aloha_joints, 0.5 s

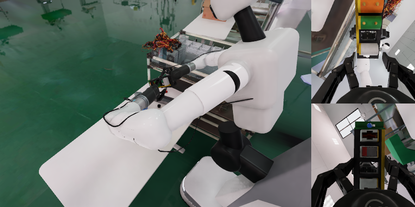R joints 68 -68 -52 33 -32 -80 94, 407 116 387, 9 100 1, -53 5 -85, 64. L joints -74 15 78 -63 6 80 -91, 352 154 423, 30 -93 -23, 53 -4 85, 59. Camera -136 689 997, 50 -49 -71, -69 -72 0
[-1.285, 0.263, 1.365, -1.094, 0.112, 1.403, -1.590, 0.61, 1.187, -1.193, -0.912, 0.578, -0.555, -1.395, 1.644, 0.66]

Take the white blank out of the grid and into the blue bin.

[-1.281, 0.281, 1.368, -1.183, 0.115, 1.296, -1.596, 0.62, 1.186, -1.193, -0.911, 0.578, -0.555, -1.395, 1.645, 0.50]
